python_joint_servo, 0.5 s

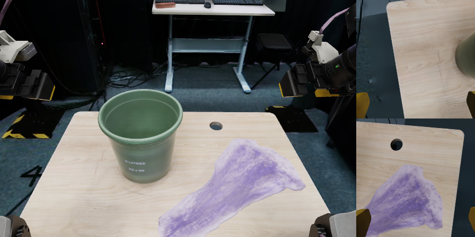R joints -9 73 82 -69 -16 -14, 295 -312 268, 52 20 -83, 19 -98 -11, 94. L joints 15 73 83 -73 16 19, 281 338 263, 48 -15 -86, -16 -98 8, 94. Camera -168 9 563, 77 -3 -63, -2 -100 2
right.servo_j([-0.163, 1.276, 1.430, -1.205, -0.285, -0.247])
right.gripper.move(0.094)
left.servo_j([0.260, 1.280, 1.447, -1.279, 0.276, 0.335])
left.gripper.move(0.094)

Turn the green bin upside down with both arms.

right.servo_j([-0.077, 1.268, 1.175, -0.849, -0.582, -0.323])
left.servo_j([0.321, 1.214, 1.184, -1.025, 0.579, 0.540])
